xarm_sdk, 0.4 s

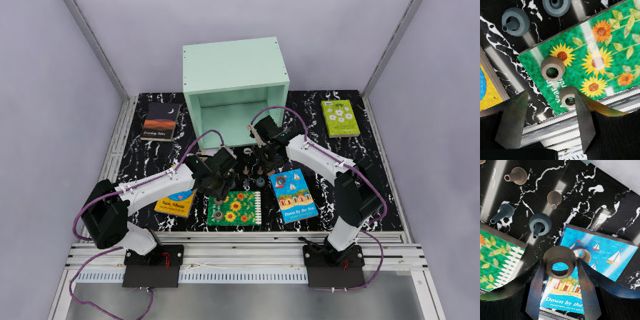R 296 -99 105, 31 17 -93, 52 -86 1, 37. L 196 94 94, 31 -14 -94, -43 -90 0, 53. Camera -170 -14 957, 51 3 -86, 1 -100 -2
right.set_servo_cartesian([296.2, -99.0, 105.3, 179.3, -20.8, 31.4])
right.set_gripper_position(360)
left.set_servo_cartesian([196.2, 94.4, 93.9, -179.8, -20.1, -25.3])
left.set_gripper_position(522)

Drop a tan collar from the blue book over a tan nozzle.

right.set_servo_cartesian([331.9, -69.6, 116.6, 179.9, -21.1, 43.2])
right.set_gripper_position(231)
left.set_servo_cartesian([200.3, 92.5, 76.2, -179.8, -20.9, -23.7])
left.set_gripper_position(530)
